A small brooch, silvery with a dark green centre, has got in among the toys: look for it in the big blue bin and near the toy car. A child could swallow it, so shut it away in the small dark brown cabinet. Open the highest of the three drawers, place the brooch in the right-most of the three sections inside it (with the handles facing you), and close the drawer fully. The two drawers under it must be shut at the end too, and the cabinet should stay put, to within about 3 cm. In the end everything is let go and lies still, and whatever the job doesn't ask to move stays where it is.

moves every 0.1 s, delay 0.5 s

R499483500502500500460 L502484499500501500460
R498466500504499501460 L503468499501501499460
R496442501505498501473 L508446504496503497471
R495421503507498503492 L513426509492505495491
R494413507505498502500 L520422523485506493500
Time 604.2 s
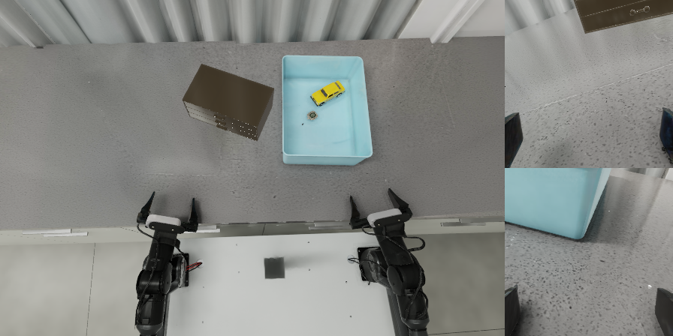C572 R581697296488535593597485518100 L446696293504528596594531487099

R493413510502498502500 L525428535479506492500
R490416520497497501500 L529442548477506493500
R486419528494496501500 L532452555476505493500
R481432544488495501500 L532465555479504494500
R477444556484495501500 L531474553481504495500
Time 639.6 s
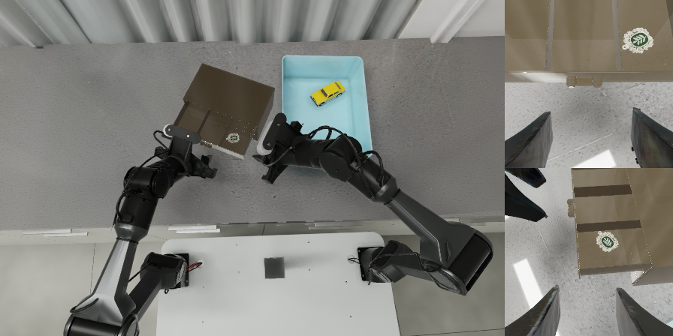C572 R504661314438572532546499589040 L466675316525580555592497462055

R497501504 L494497501501500503500
R497501504 L494497501501499503500
R497501504 L494497502501499503500
R497501504 L494497502501499503500
R497501503 L494497502501500503500
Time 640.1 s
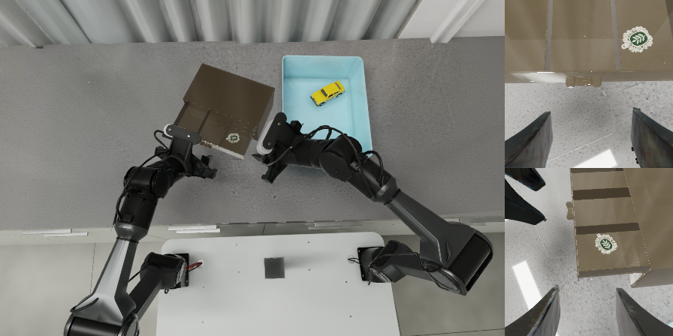C572 R503661315438571533546499589040 L466675316525580554592497461055

R498502502 L494498501501500504500
R499502501 L494498501501500504500
R499502501 L494498501501500504500
R499502500 L494498501501500504500
R499502500 L494498502502500504500
R499502500 L494498501502501504500
R499502500 L494498501501501503500
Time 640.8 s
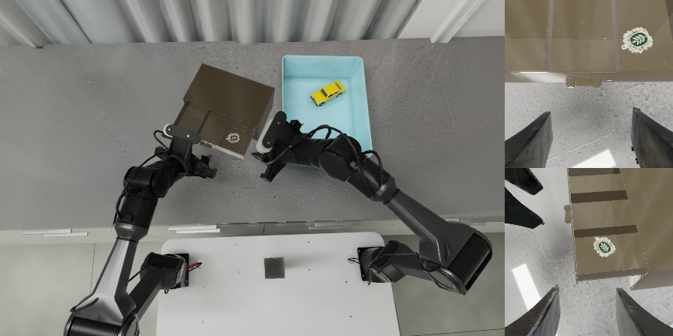C572 R503660316437570534547499588040 L466675316525580554592497462055

R499502500 L496504506500501504500
R499502500 L498510511499500505500
R499502500 L500517517497500505500
R499502500 L501521523497500505500
L504514530499500505500
L507505535501500505500
L509497538503500504500
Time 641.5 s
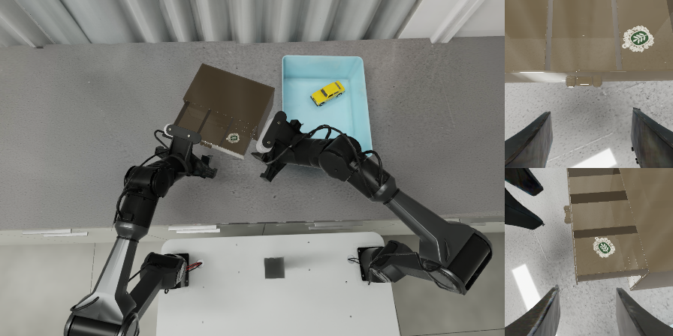C572 R503660316437570534547499588040 L466676317525581553592497461055

L510493538504500503500
L510492538504501503500
L510491538505501503500
L509490535505501503500
L508489532505500503500
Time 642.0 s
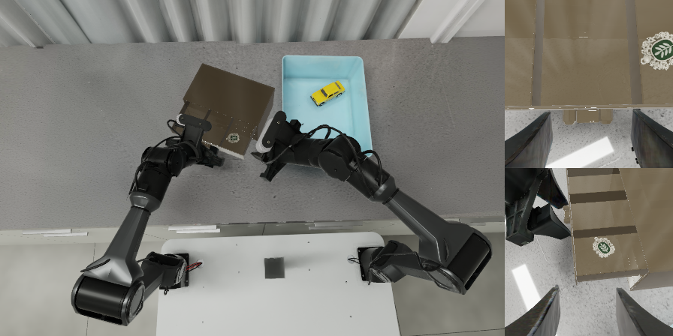C572 R503660316437570534548499588040 L469684326523585547592496462055

L504487526505500503500
L501487520505500503500
L499486514505501503500
L499486511505501503500
L497485507505501503500
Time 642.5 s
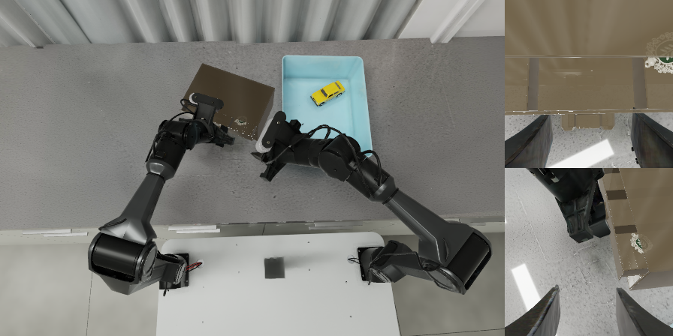C572 R503661316438570534548499588040 L475686340523586546592496462055

L496485505505501503500
L495484503505501503500
L495484502506501503500
L489481490506501503500
L484478478506501503500
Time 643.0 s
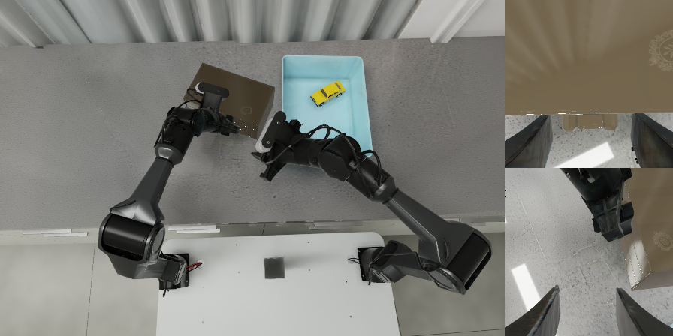C572 R503661316438570534548499588040 L478687347522586546592496462055

L480467468508501502500
L478456464511501501500
L479453465512501500500
L480456468511500500500
L483465474508500500500
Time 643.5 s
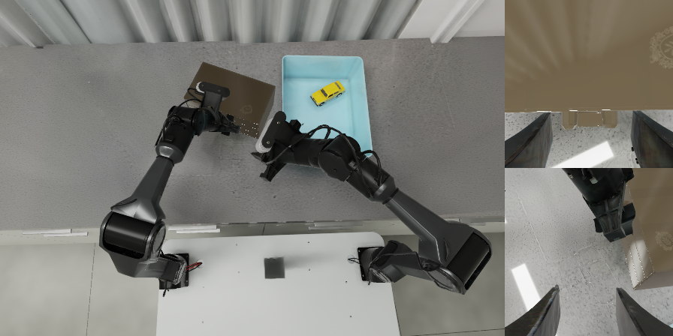C572 R503661316438570534548499588040 L478687346522587545592496462055

L485471478507500501500
L488481486505500502500
L491487492504500502500
L492491496503500503500
L492493497503500503500
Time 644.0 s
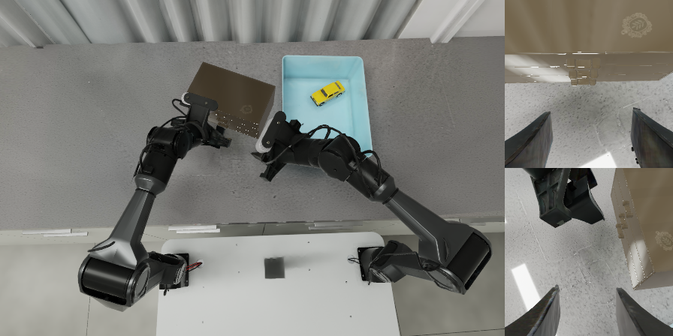C572 R503661316438570534548499588040 L473674334525581553592497461055

L492493497503500503500
L492492497503500503500
L493492498503500503500
L493492498503500502500
L492492498504500502500
